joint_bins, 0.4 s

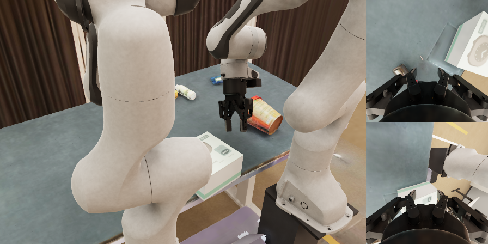R joints 7 -13 -6 -160 17 116 32, 239 -183 129, -49 27 -83, -87 -13 47, 60. L joints -14 -3 -9 -153 -11 146 4, 369 88 105, -9 -6 -99, -88 -46 11, 60. Camera -422 427 764, 70 -43 -57, -53 -85 0

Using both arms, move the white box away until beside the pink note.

128 128 128 128 128 128 128 180 123 109 132 113 99 103 165 180
